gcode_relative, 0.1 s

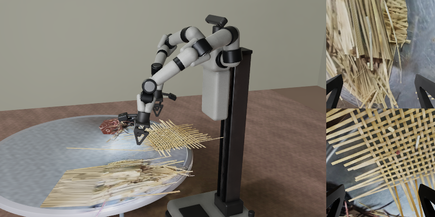R 286 -123 122, 0 0 -100, 31 95 0, 89. L 507 269 160, 20 -5 -98, -29 -96 -1, 89. Camera 910 1703 847, -32 -88 -34, -94 34 0

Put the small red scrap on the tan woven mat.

T1 G91 G1 X0.3 Y-0.5 Z0.1 A0.0 B0.0 C0.0 S90.0
T2 G91 G1 X0.0 Y0.0 Z0.0 A0.0 B0.0 C0.0 S89.6
